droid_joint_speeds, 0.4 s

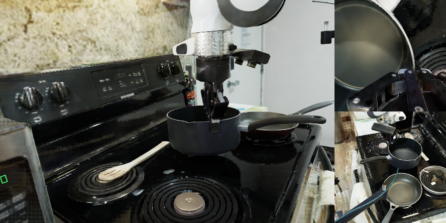R joints 14 2 -4 -125 -2 130 -32, 542 88 177, 3 -4 -100, -70 71 -5, 4. Camera 301 557 364, 61 -75 -26, -79 -61 -9

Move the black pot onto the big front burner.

[0.02, -0.02, 0.02, -0.02, -0.01, 0.01, 0.02, 1.00]
